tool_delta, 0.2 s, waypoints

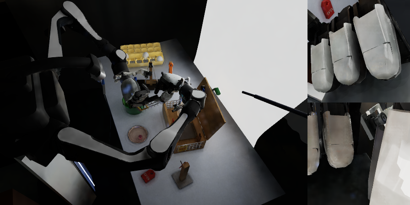R 12 816 650, -88 45 -11, 13 0 -99, 30, tips 34 100 69, 35 45 75, 22 72 5, 35 72 -11, 51 70 -24. L -36 842 642, 23 97 -7, 10 -10 -99, 9, tips 38 -88 69, 36 -52 70, 19 -71 12, 34 -70 -2, 41 -78 -26. Camera 1023, 0 80 60, 100 0 0

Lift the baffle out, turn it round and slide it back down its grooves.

R500501508500500500506t500499500i500500500r500500500 L500500500500500500491t500500500i500500500
